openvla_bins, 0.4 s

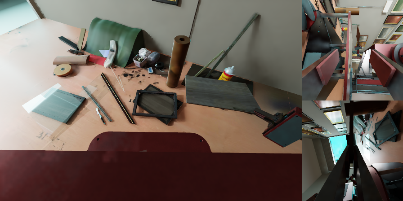R 446 49 518, -72 -52 46, -5 70 72, 5. L -381 372 401, 84 -45 32, 1 -57 -82, 55. Base. Camera 908, 1 -56 -83

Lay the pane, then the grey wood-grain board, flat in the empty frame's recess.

128 128 128 128 128 128 0 130 114 138 128 135 138 155 128 128 128
